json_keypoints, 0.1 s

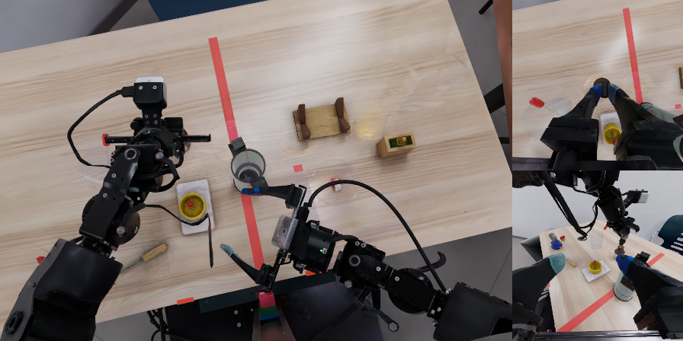R 207 32 172, 54 83 -13, 84 -54 0, 83. L 402 116 116, 57 -11 -81, -19 -98 0, 10. Camera 148 15 779, 21 -5 -98, -21 -98 1
{"right": {"points": [143.0, -68.5, 187.2, 164.1, 59.4, 171.9, 250.6, 3.8, 171.9]}, "left": {"points": [333.4, 129.4, 213.7, 399.5, 101.6, 116.3, 405.2, 131.2, 116.4]}}

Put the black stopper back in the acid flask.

{"right": {"points": [143.1, -68.6, 187.2, 163.8, 59.6, 172.0, 250.9, 3.7, 171.8]}, "left": {"points": [335.1, 130.4, 214.5, 402.7, 107.6, 117.5, 406.5, 127.2, 117.6]}}
